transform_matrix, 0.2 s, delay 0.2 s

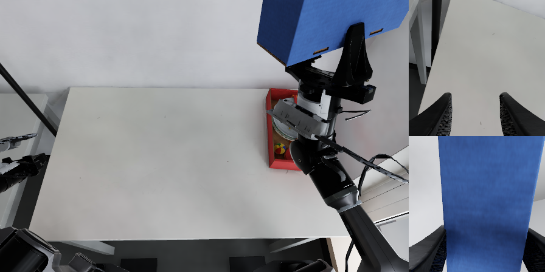R 288 -176 621, 41 16 90, -78 -45 44, 65. L 285 453 167, 74 -12 -67, 12 -95 30, 44. Camera -3 1 850, 48 -3 -87, 1 -100 3
right matrix: -0.470 -0.780 0.413 0.288 0.881 -0.447 0.157 -0.176 0.062 0.438 0.897 0.621; gripper: 0.065
left matrix: 0.666 0.121 0.736 0.285 0.301 -0.946 -0.117 0.453 0.683 0.300 -0.666 0.167; gripper: 0.044

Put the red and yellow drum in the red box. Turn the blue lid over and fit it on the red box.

right matrix: -0.313 -0.706 0.635 0.299 0.944 -0.302 0.129 -0.216 0.101 0.640 0.762 0.561; gripper: 0.059
left matrix: 0.652 0.144 0.745 0.286 0.305 -0.948 -0.084 0.460 0.694 0.282 -0.662 0.169; gripper: 0.045
